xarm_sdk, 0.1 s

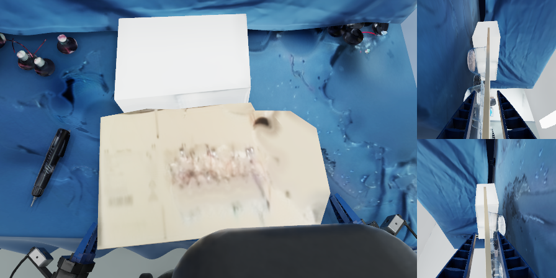R 222 -303 82, 90 43 -4, -3 -2 -100, 33. L 179 296 80, 93 -37 -4, 4 -1 100, 34. Camera 144 21 899, 30 -1 -96, -4 -100 0
right.set_servo_cartesian([222.4, -303.1, 82.1, -92.2, -0.4, -64.7])
right.set_gripper_position(281)
left.set_servo_cartesian([178.9, 296.5, 80.3, 92.3, 0.1, 68.2])
left.set_gripper_position(282)

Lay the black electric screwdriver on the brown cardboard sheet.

right.set_servo_cartesian([215.8, -313.9, 85.7, -94.4, -0.2, -64.8])
right.set_gripper_position(418)
left.set_servo_cartesian([178.9, 308.5, 85.1, 94.4, -0.1, 68.2])
left.set_gripper_position(420)
